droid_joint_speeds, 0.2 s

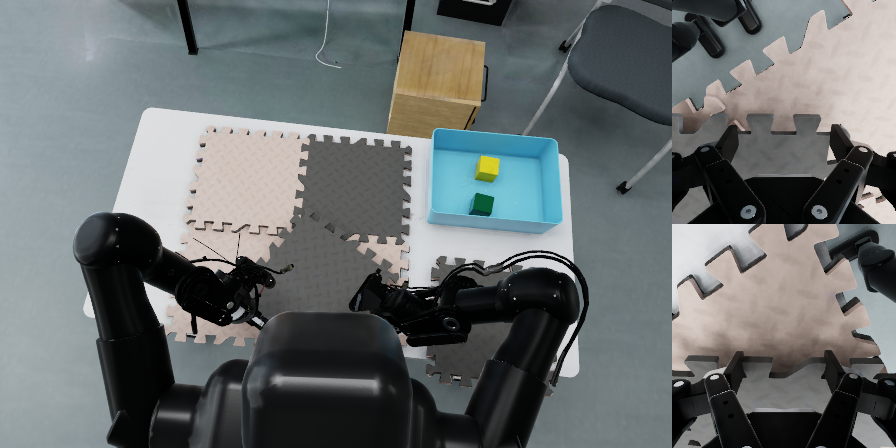R joints 85 -23 -27 110 -70 27 -29, 254 -90 60, 13 22 -97, -87 49 0, 72. L joints -110 22 55 -121 32 -4 25, 231 186 79, 7 -5 -100, 49 87 -1, 84. Camera 31 -15 1219, 36 2 -93, 11 -99 2

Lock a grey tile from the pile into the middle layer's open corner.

[0.00, 0.00, 0.00, 0.00, -0.01, 0.00, 0.00, 0.32, 0.19, -0.10, 0.06, 0.01, 0.15, 0.23, 0.04, 0.04]
